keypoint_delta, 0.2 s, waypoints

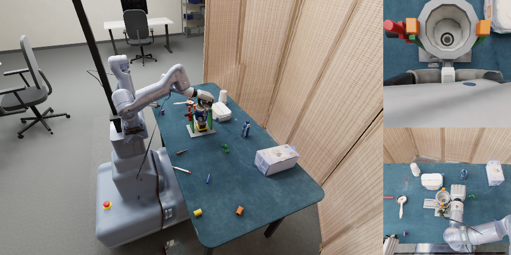R 79 641 951, -7 96 27, 96 -1 28, 15, tips -6 111 104, -24 129 132, -28 82 82, -48 88 81, -64 89 70. L -310 839 1275, 13 71 70, 98 -1 -18, 35, tips -16 104 110, -2 134 135, 8 89 66, 27 85 67, 45 85 61. Camera 873, -1 65 76, 100 1 0

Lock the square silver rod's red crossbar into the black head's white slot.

R500507500515499504485500496t500500500i500500500 L500500500507500499493500501t500500500i500499500r500500500
